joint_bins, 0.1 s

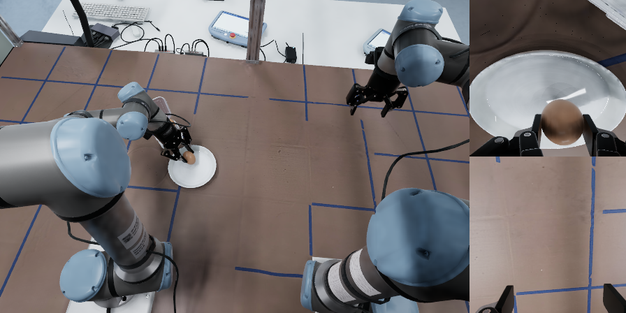R joints 80 -86 91 -90 -95 -8, 515 -354 285, -11 -5 -99, -4 -100 6, 88. L joints -77 -104 -121 -65 65 -50, 440 221 51, -20 -49 -85, 92 -38 0, 42. Camera -18 12 933, 47 3 -88, 9 -100 1

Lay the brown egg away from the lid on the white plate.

128 128 128 128 128 128 255 128 128 128 128 128 128 76
